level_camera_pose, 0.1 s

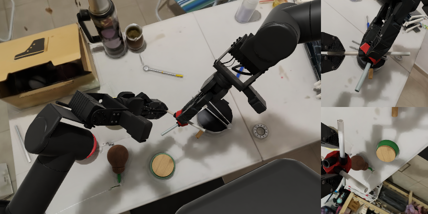R 65 622 174, -59 70 -40, -34 -66 -66, 48. L 6 631 200, 68 70 21, -32 53 -78, 7. Camera 862, 0 95 31, 100 0 0
R516656293441570460466434434048 L501658300568570521468553422007

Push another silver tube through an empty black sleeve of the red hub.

R516656293441570460466434433002 L502658300568570521468553422030
